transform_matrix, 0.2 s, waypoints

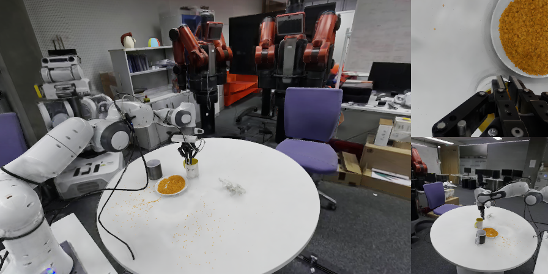R 732 70 118, -21 -11 -97, -47 88 0, 12. Camera 54 -758 748, 65 64 -41, 68 -73 -7
matrix: -0.858 -0.469 -0.208 0.732 -0.455 0.883 -0.113 0.070 0.237 -0.002 -0.972 0.118; gripper: 0.012

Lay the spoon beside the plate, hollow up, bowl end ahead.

matrix: -0.857 -0.468 -0.215 0.728 -0.456 0.884 -0.108 0.070 0.240 0.005 -0.971 0.119; gripper: 0.000
